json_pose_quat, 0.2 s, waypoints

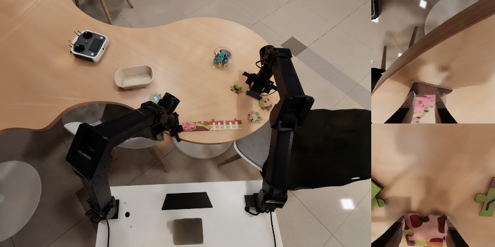R 506 -360 15, 0 0 -100, 58 82 0, 46. L 327 22 15, 11 -33 -94, 95 33 0, 23. Camera 11 -4 805, 39 -1 -92, -4 -100 -1
{"right": {"position": [0.506, -0.360, 0.015], "rotation": [0.001, -0.303, -0.953, -0.001], "gripper": 0.046}, "left": {"position": [0.327, 0.022, 0.015], "rotation": [0.140, 0.572, 0.802, -0.103], "gripper": 0.023}}

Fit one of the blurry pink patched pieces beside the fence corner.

{"right": {"position": [0.506, -0.359, 0.019], "rotation": [0.000, -0.301, -0.954, 0.000], "gripper": 0.040}, "left": {"rotation": [0.141, 0.571, 0.802, -0.103], "gripper": 0.022}}
